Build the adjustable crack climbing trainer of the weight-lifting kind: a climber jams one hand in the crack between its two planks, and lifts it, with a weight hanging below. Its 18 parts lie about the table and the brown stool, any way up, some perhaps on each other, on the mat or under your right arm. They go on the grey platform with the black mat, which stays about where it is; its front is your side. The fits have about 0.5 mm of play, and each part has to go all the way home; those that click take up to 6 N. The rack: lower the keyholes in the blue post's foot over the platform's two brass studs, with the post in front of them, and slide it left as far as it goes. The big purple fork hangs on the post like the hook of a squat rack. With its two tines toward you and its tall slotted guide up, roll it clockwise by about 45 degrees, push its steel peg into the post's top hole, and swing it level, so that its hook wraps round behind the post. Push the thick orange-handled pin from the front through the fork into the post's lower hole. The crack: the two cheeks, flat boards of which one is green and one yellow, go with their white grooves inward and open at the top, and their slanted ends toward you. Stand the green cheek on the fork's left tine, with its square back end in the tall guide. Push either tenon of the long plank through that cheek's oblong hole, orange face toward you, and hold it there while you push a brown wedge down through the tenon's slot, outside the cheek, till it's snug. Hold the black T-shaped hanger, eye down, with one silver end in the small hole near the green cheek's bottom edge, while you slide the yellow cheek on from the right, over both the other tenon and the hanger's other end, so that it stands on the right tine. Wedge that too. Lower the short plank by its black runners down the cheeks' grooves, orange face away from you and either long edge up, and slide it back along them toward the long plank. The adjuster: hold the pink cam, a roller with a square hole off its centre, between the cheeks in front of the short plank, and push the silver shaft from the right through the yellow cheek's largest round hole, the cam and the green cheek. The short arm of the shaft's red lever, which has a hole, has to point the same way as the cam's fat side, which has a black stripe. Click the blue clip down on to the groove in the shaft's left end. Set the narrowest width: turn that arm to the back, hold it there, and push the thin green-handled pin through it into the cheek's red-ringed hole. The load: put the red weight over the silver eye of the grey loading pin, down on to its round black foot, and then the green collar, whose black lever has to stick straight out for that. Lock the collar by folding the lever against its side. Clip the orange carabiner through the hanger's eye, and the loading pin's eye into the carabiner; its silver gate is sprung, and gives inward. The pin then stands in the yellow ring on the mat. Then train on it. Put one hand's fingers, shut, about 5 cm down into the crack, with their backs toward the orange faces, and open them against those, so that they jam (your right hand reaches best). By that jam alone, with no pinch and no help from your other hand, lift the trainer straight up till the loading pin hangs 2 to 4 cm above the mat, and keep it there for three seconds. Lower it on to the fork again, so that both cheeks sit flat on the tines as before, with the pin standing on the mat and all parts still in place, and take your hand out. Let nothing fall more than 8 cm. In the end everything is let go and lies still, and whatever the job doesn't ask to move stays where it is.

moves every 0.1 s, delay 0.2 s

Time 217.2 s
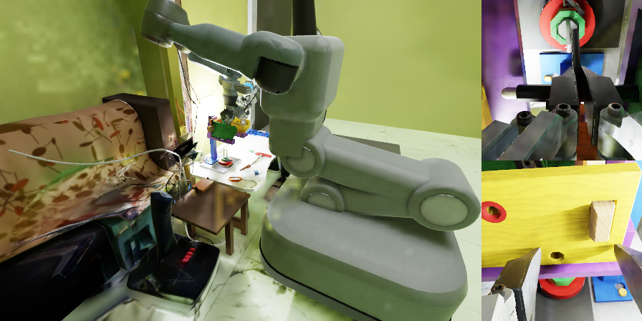C527 R488589526452550428416497554051e588489582 L483594507487599507447499415006e445484433

R496499494
R498500496
R499500497
R498500497
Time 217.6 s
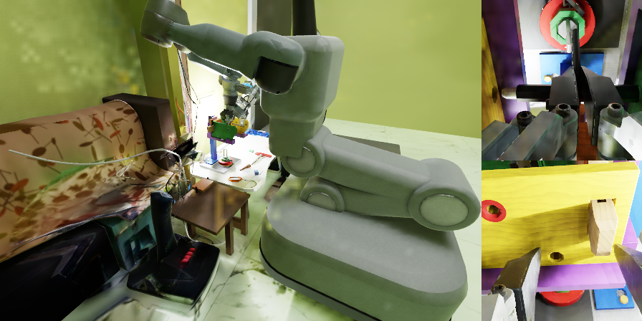C527 R486589524452550428416497554051e588489582 L483594507487599507447499415006e445484433

R498500496
R498499496
R498499496
R498500496
